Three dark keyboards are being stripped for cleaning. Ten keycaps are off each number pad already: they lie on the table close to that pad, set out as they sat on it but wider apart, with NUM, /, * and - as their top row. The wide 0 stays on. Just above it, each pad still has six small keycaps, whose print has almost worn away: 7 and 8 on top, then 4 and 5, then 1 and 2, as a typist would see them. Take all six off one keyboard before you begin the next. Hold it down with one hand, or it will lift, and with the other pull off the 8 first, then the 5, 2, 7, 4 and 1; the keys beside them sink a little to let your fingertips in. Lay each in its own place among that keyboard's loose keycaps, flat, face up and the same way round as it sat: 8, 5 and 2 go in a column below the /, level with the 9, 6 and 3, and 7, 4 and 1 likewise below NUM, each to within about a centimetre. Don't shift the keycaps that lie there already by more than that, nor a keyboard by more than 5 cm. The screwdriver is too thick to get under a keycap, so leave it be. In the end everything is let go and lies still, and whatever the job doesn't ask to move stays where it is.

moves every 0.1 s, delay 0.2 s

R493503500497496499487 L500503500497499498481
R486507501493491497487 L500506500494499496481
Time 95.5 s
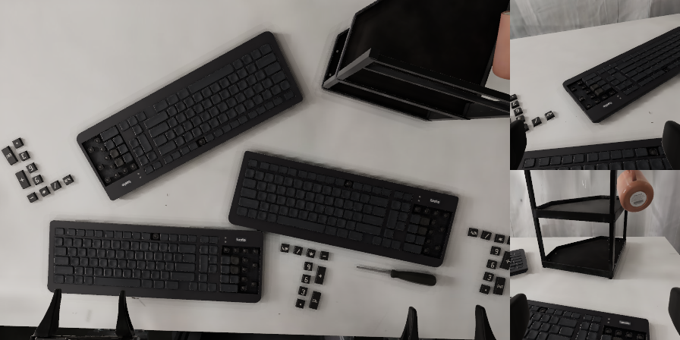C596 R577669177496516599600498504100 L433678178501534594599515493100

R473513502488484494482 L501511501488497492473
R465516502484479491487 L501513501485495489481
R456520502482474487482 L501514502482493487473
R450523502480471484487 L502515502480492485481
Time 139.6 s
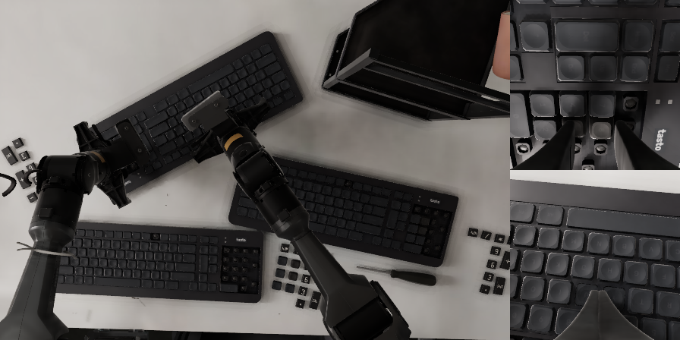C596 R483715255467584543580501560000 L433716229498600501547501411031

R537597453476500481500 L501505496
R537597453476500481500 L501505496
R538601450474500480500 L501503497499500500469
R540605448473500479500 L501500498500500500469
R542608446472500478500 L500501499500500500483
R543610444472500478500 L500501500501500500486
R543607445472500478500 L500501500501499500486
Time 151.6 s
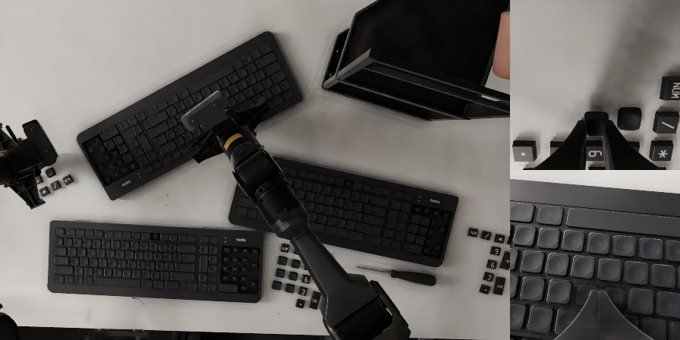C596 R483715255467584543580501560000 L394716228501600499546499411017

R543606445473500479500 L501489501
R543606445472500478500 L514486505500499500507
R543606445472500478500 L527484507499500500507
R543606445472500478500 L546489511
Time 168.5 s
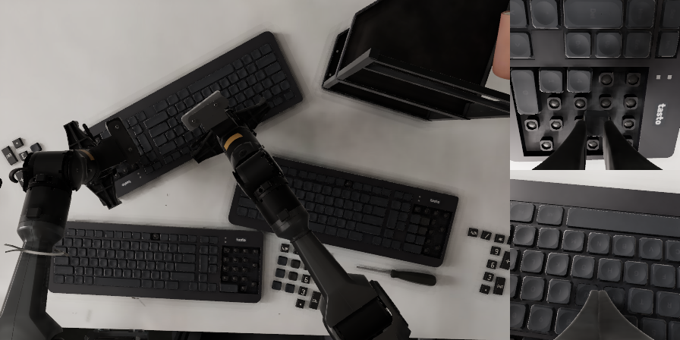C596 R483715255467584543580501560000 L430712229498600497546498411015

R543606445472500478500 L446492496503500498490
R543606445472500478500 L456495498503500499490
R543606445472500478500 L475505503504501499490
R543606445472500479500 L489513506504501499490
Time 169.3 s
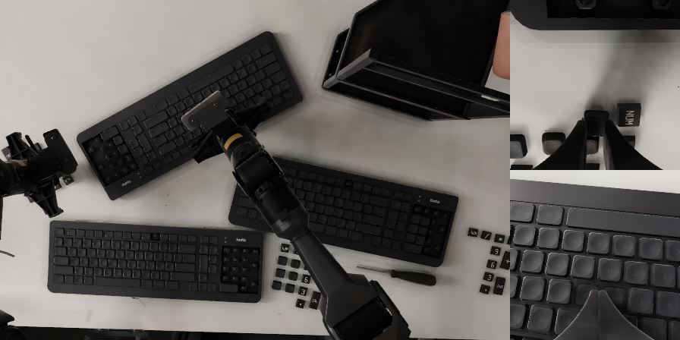C596 R483715255467584543580501560000 L402717224500600496547497412015

R543606445473500479500 L501494505
R543606445473499478500 L501494505
R543606445472499478500 L501494504
R543606445472500478500 L501494504
R543606445473500478500 L500495504
R543606445473500479500 L500495504
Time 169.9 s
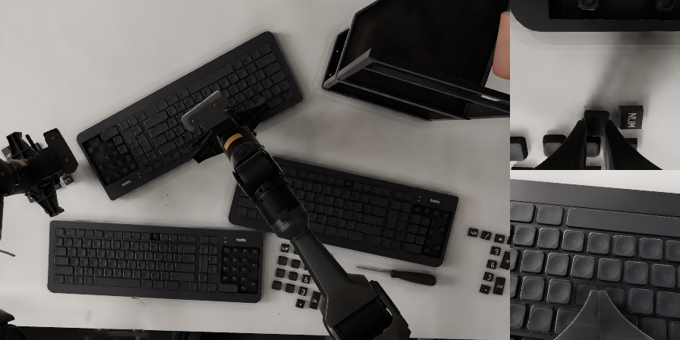C596 R483715255467584543580501560000 L402718224500600497547497412015

R543606445472500479500 L499495503
R543606445473500478500 L499496502
R543606445473499478500 L500498501
R543606445472500479500
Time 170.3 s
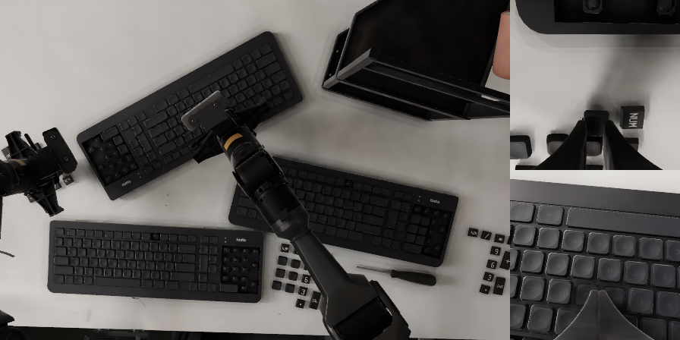C596 R483715255467584543580501560000 L402717224500600498547498412015

R543606445472500479500
R543606445473499478500
R543606445473499478500 L501502501500500500504
R543606445473500479500 L502503501
R543606445473500479500 L502502501500500500514
R543606445472500478500 L502502500500500500509
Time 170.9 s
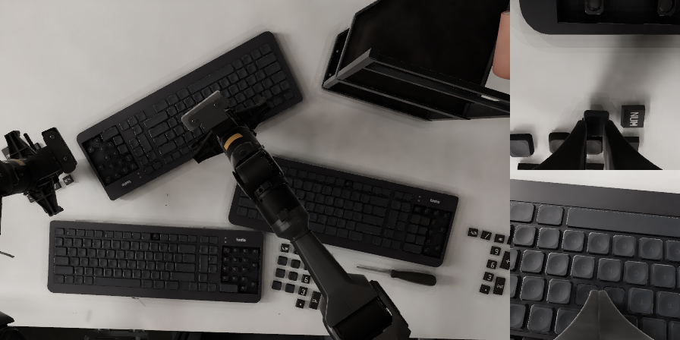C596 R483715255467584543580501560000 L402716225500600498547498412015

R543606445472500478500 L503495501
R543606445472500478500 L504488501
R543606445473500479500 L515486504500500500507
R543606445473499479500 L526486505499499499507
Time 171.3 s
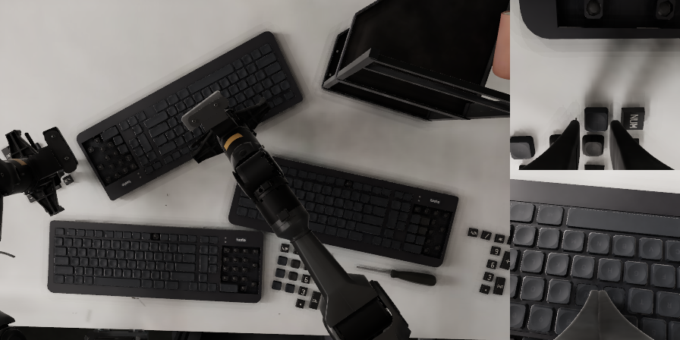C596 R483715255467584543580501560000 L403716225500600498547499412024

R543606445472500478500 L543492509
R543606445472500478500 L555497511
R543606445472500478500 L562500513499499500500
R543606445473500479500 L563501514
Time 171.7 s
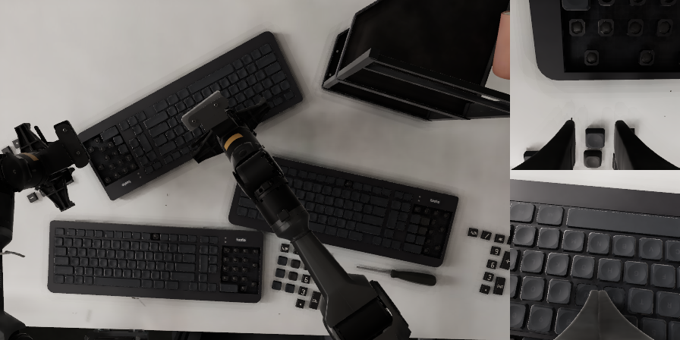C596 R483715255467584543580501560000 L412712229500600501546501411030

R543606445473500479500 L553506511
R543606445473500478500 L541511508497499501500
R543606445472500478500 L522517501496499501500
R543606445472500478500 L506519497496499501500
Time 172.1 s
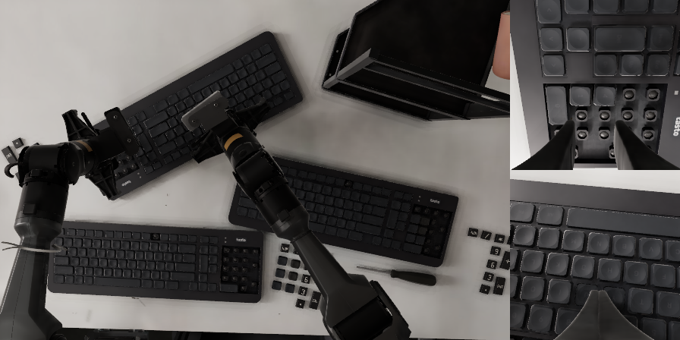C596 R483715255467584543580501560000 L431710235500600503545503411030

R543606445472499478500 L498521495497499501500
R543606445473500479500 L496522495497499502500
R543606445473500479500 L496519494497499502500
R543606445472500478500 L496515494497499502500
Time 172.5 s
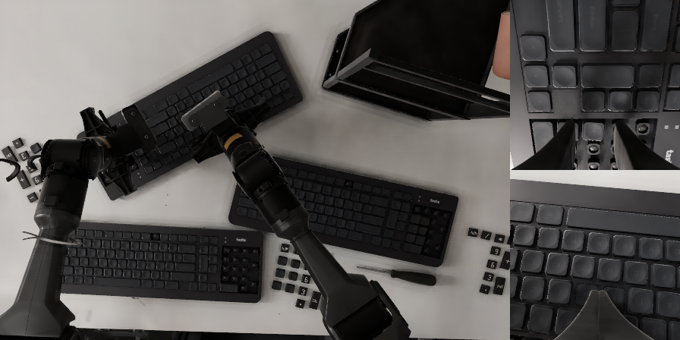C596 R483715255467584543580501560000 L437714236501600502546501411030

R543606445472500478500 L497511495
R543606445472500478500 L497510494
R543606445473500479500 L496510494
R543606445473500479500 L496510494
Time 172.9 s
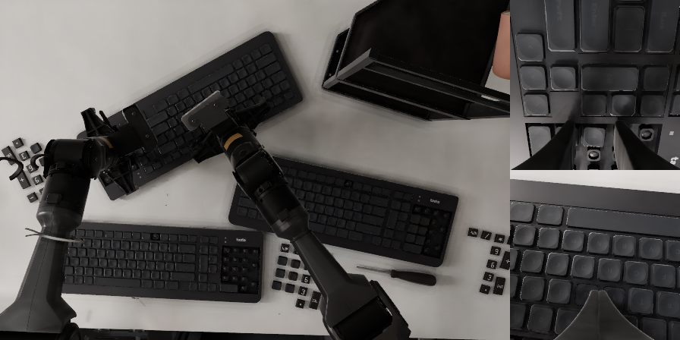C596 R483715255467584543580501560000 L437715236500600501547501412030

R543606445473500478500 L497509495
R543606445472499478500 L498509495
R543606445472500479500 L499499497
R543606445473500478500 L499490500
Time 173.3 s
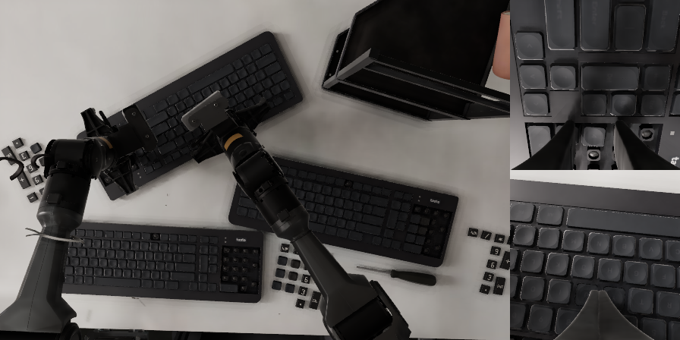C596 R483715255467584543580501560000 L437715235500600501547501412030

R543606445472500478500 L493491499
R543606445472500479500 L488493497
R543606445472500478500 L490501497
R543606445473499478500 L493505497
R543606445473500479500 L497510497
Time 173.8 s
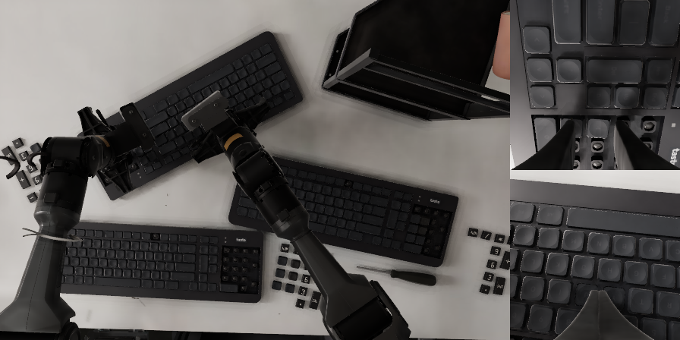C596 R483715255467584543580501560000 L435714236499600500547501412030

R543606445472500479500 L498514496
R543606445472499478500 L498512497
R543606445473499478500 L498508498
R543606445472500478500 L498507498
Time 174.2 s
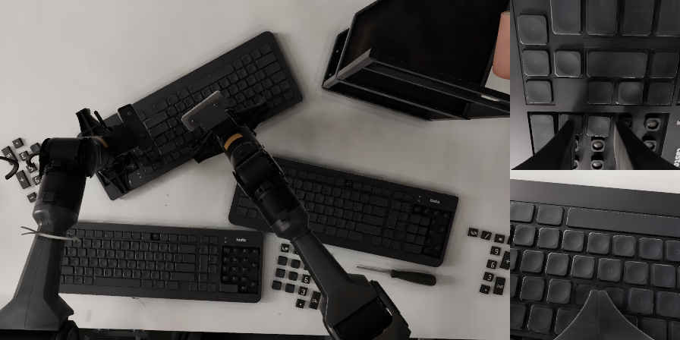C596 R483715255467584543580501560000 L435716235499600500547500412030

R543606445472500479500 L498507498
R543606445473500479500 L498507498
R543606445473499478500 L498507498
R543606445472500478500 L498507498
R543606445472500479500 L498507498
R543606445473499479500 L499504498500500500470
R543606445473499478500 L500500499500500500470
R543606445472500478500 L500501499499500500484
R543606445472500479500 L499501500500500500486
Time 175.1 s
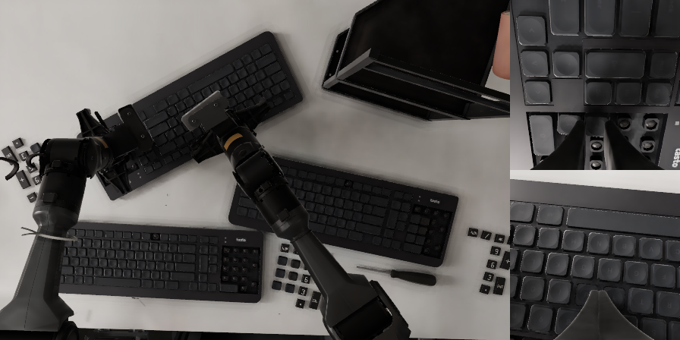C596 R483715255467584543580501560000 L435715235499600500547500412015

R543606445472500479500 L499501500500500500486
R543606445473499478500 L499501500500500500486
R543606445473500478500 L499497499499501500490
R543606445472500478500 L499493498
R543606445472500479500 L499482498
R543606445473500479500 L499471500
R543606445473499478500 L487473498
R543606445472500478500 L474477496
